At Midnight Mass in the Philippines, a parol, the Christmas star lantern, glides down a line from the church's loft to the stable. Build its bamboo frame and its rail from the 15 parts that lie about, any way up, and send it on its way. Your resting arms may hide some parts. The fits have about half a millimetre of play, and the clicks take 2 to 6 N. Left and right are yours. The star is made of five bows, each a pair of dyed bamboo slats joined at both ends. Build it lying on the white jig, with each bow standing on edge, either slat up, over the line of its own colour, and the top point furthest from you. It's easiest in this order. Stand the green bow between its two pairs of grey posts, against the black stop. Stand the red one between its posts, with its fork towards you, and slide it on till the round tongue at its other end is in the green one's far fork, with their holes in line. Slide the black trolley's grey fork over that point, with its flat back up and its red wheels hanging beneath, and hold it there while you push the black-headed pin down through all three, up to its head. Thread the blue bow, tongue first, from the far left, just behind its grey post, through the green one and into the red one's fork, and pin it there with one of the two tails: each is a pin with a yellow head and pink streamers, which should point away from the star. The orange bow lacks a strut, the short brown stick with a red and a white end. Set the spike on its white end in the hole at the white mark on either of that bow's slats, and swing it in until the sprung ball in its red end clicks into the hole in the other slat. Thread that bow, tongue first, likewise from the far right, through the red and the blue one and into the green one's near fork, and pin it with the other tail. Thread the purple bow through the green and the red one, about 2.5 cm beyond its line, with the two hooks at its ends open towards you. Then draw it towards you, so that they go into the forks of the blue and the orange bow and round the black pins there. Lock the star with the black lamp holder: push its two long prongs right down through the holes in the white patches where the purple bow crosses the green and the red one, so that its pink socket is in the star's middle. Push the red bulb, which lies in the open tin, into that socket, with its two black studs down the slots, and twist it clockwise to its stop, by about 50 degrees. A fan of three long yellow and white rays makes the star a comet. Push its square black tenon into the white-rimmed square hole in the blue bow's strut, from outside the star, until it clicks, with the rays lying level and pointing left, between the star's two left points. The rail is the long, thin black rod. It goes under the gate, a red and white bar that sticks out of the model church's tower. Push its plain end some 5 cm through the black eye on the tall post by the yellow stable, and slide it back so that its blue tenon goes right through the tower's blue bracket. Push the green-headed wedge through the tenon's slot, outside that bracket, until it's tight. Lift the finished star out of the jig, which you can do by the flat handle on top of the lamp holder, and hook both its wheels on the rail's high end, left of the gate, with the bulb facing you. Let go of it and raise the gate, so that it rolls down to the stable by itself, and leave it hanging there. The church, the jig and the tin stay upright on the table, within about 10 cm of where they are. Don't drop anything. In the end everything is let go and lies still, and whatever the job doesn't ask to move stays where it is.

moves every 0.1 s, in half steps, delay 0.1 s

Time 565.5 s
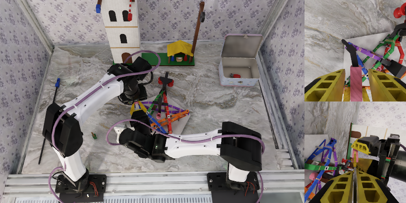C561 R480697348483530594484405527003 L476705365505597523597490522027

L499500499499500501474
L499500499499500501474
L500500500499500501474
hold
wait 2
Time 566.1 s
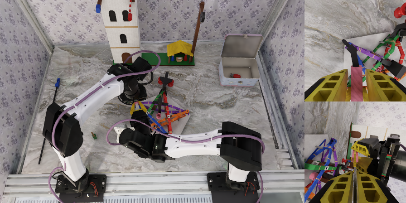C561 R480697348483530594484405527003 L476705365505597523597490522027

hold
hold
hold
hold
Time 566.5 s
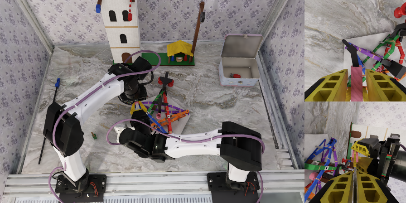C561 R480697348483530594484405527003 L476705365504597523597490522026

L500500500501500499528
L500502500500500500528
L500502500500500500524
hold
L499484496
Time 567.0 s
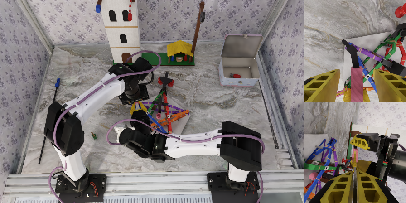C561 R480697348483530594484405527003 L476706365504597522597491522053

L498468491
L499454490
L495448486
L492446480
